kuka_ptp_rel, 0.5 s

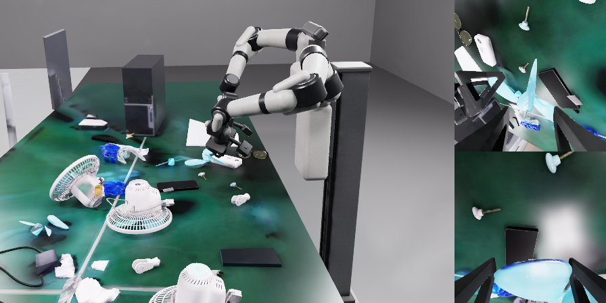R joints -84 49 -94 -121 -47 -22 -56, 327 -56 153, 24 0 -97, -20 98 -4, 66. L joints -61 68 -67 -116 -87 -51 16, 335 105 205, -3 -65 -76, 53 63 -57, 41. Camera 477 1802 824, -9 -93 -34, -100 10 0

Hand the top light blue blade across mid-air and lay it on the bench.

R: PTP_REL {A1 -0.37, A2 -0.46, A3 -0.04, A4 -0.74, A5 -2.20, A6 -2.26, A7 1.90}
R: GRIP(60.4)
L: PTP_REL {A1 12.53, A2 1.79, A3 15.44, A4 -5.40, A5 -4.55, A6 -5.97, A7 2.15}
L: GRIP(40.7)
